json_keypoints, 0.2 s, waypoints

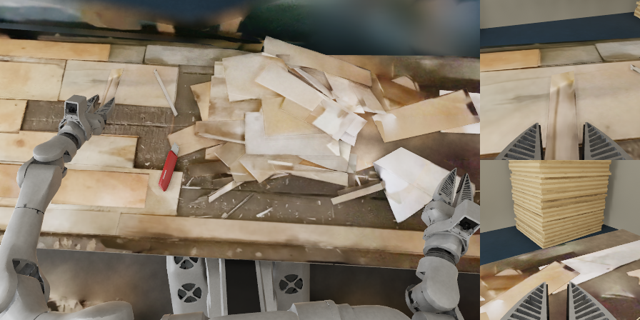R 297 -543 241, 77 -54 -34, -57 -82 1, 20. L 678 399 23, 78 -19 -59, -23 -97 0, 44. Camera 86 14 1151, 30 -3 -95, -7 -100 1
{"right": {"points": [204.3, -478.4, 282.1, 308.4, -526.2, 241.1, 285.7, -559.1, 241.3]}, "left": {"points": [583.8, 421.4, 94.1, 670.3, 367.9, 22.9, 685.3, 430.4, 23.1]}}

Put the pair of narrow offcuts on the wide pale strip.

{"right": {"points": [204.4, -478.3, 282.0, 308.6, -525.7, 240.9, 285.8, -558.9, 241.1]}, "left": {"points": [583.6, 421.3, 94.0, 670.0, 367.0, 22.7, 685.3, 431.1, 23.0]}}
